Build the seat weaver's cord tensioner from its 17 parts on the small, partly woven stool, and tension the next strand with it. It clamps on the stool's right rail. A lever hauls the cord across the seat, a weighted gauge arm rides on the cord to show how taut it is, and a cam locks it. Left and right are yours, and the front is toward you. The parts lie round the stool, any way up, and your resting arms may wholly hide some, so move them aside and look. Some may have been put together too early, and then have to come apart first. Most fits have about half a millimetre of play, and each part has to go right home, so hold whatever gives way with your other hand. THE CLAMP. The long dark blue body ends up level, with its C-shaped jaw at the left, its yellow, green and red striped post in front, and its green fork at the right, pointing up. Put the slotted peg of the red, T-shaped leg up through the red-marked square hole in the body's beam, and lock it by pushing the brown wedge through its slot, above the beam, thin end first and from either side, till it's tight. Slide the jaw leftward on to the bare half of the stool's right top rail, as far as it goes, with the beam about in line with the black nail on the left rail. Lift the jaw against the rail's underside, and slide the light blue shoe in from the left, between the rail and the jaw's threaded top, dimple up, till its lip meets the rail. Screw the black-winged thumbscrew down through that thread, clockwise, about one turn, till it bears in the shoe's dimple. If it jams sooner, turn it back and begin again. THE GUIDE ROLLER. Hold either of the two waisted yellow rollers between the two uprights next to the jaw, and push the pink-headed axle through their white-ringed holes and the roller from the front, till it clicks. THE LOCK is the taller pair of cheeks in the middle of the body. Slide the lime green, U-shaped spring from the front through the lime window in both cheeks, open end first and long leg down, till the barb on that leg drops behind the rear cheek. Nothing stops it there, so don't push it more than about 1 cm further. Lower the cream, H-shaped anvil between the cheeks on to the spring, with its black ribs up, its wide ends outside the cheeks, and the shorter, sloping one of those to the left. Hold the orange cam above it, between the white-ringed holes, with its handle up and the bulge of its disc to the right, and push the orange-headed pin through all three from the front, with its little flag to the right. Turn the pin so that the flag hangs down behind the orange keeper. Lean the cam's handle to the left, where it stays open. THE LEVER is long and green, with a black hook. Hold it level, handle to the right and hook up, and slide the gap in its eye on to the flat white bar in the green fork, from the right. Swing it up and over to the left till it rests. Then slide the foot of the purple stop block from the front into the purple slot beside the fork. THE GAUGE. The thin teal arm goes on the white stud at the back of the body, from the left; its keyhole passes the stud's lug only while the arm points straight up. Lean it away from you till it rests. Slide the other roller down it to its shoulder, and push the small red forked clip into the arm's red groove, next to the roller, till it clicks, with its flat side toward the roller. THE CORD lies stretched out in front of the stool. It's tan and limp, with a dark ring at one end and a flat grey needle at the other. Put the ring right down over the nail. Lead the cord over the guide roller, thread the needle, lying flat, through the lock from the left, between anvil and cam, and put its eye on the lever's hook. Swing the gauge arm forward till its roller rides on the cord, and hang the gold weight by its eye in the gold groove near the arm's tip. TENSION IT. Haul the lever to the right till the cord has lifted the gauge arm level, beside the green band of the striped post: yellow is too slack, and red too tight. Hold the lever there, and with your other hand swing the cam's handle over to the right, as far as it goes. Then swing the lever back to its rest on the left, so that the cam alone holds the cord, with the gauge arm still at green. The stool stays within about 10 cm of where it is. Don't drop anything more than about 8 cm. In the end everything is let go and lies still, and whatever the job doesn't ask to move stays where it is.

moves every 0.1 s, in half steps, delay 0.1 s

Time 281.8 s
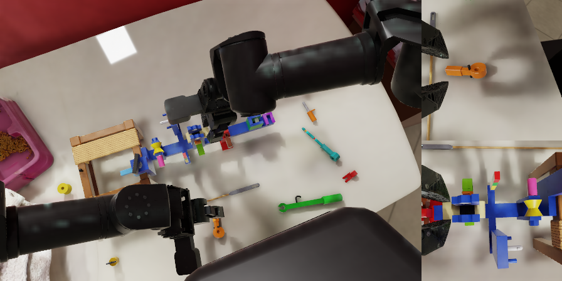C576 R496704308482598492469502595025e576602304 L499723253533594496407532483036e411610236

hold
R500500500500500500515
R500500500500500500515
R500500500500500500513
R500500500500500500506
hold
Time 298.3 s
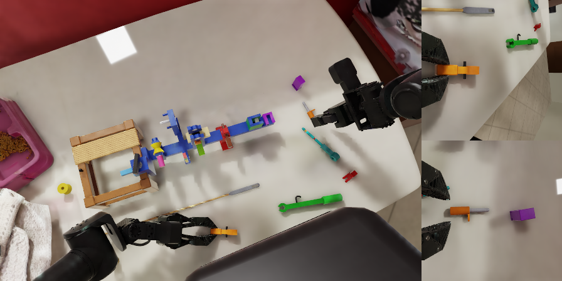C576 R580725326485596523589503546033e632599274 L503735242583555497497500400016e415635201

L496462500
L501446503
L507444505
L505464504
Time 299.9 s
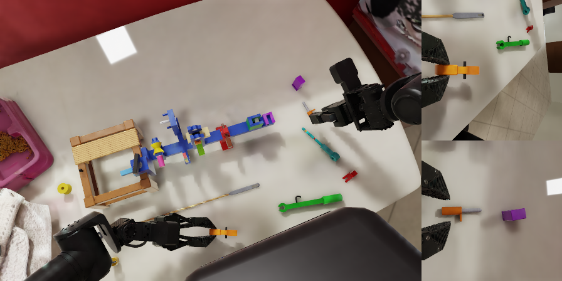C576 R579725328481593530589503546033e633599273 L502725242583556497497500400016e410629198

R509536478524502511500
R505536481516500508500
R503538486509500505500
R496532500
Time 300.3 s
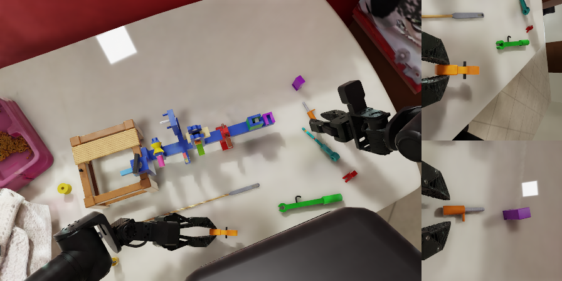C576 R580731327475586545589503545033e634602269 L502725242583556497497500400016e410629198

R494530504
R493514506
R497504503
R498502499498500499467
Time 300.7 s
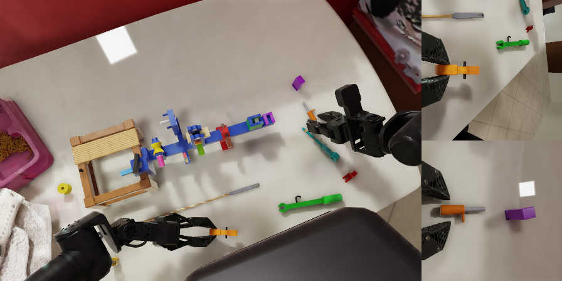C576 R579735328474585546589503545033e632606269 L502725242583556497497500400016e410629198

R498502499498500499467
R498504495498500499475
R499502491498500499486
R500502494498500499486
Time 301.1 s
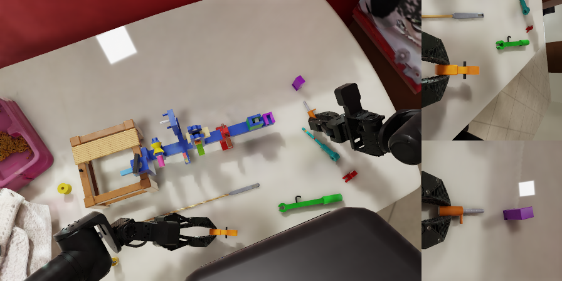C576 R579735328474585546589503545015e632606269 L502725242583556497497500400016e410629198

R500502494497500501486
R502482494
R501462496
R500448504
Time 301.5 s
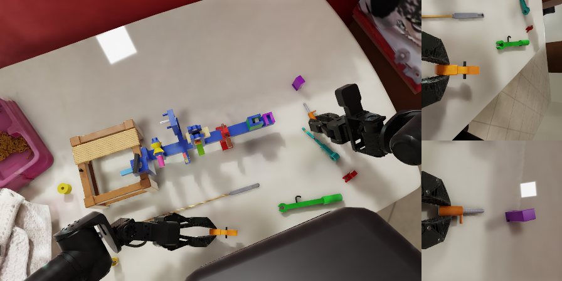C576 R579732326474586544589504545015e633604269 L502725242583556497497500400016e410629198

R499444508
R502464507
R502484507
R500496504
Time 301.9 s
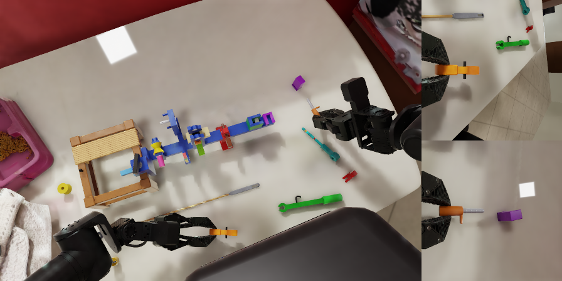C576 R579725327474586545589503545015e636599268 L502725242583556497497500400016e410629198

R499498504
R499498504
R499498504
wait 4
L500472506514510503490
L498446512526518506490
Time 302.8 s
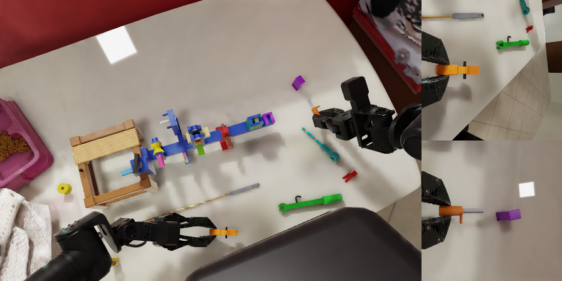C576 R579725328474586545589503545015e636599268 L502725242583556497495501400016e409628198

L494444521530520505490
L494458521532522506490
L495464524531522508490
L493466523531522508490
